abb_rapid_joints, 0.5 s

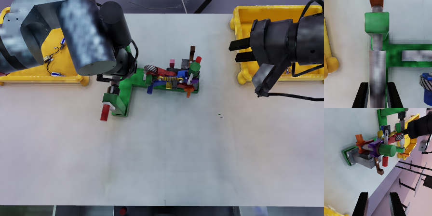R joints -64 -86 65 -104 48 -28 -66, 398 -174 230, 28 69 -67, 24 62 74, 29. L joints -73 51 -65 -100 50 78 27, 407 139 125, 27 4 -96, -11 -99 -7, 24. Camera 143 3 602, 29 0 -96, 1 -100 0
T_ROB_R: MoveAbsJ [-64.1,-85.8,64.8,-104.5,48.4,-28.1,-66.2], vmax, fine, tool0;
T_ROB_R: g_MoveTo 28.8;
T_ROB_L: MoveAbsJ [-72.7,50.7,-64.5,-100.1,49.6,77.9,27.0], vmax, fine, tool0;
T_ROB_L: g_MoveTo 23.9;

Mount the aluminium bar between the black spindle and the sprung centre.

T_ROB_R: g_MoveTo 29.1;
T_ROB_L: MoveAbsJ [-72.3,51.1,-64.7,-101.6,49.3,78.4,26.1], vmax, fine, tool0;
T_ROB_L: g_MoveTo 0.0;
